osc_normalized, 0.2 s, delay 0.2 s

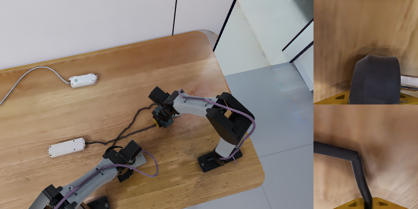R 250 -106 24, -3 35 -94, -98 -19 -3, 5. L 110 109 18, -2 3 -100, -99 -14 2, 24. Camera 8 -5 942, 34 -13 -93, -36 -93 0

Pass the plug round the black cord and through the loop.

[0.000, 0.000, 0.000, 0.005, -0.003, -0.002, 1.00, 0.114, -0.109, -0.011, 0.004, 0.001, 0.429, 1.00]
